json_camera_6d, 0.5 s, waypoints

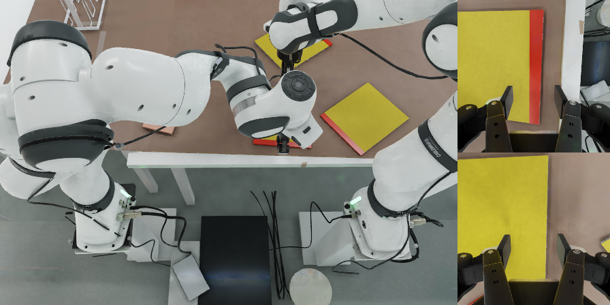R 183 -220 1093, 2 62 79, 11 -78 61, 55. L 154 -42 997, 4 27 96, -7 96 -27, 55. Camera 926, -2 -43 -90
{"right": {"position": [0.183, -0.220, 1.093], "rotation": [-0.994, -0.072, 0.083, 0.108, -0.782, 0.613], "gripper": 0.055}, "left": {"position": [0.154, -0.042, 0.997], "rotation": [0.997, 0.060, -0.055, -0.072, 0.961, -0.268], "gripper": 0.055}}

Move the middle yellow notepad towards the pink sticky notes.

{"right": {"position": [0.182, -0.212, 1.090], "rotation": [-0.996, -0.076, 0.055, 0.094, -0.787, 0.610], "gripper": 0.055}, "left": {"position": [0.164, -0.045, 1.008], "rotation": [0.996, 0.073, -0.055, -0.084, 0.967, -0.241], "gripper": 0.055}}
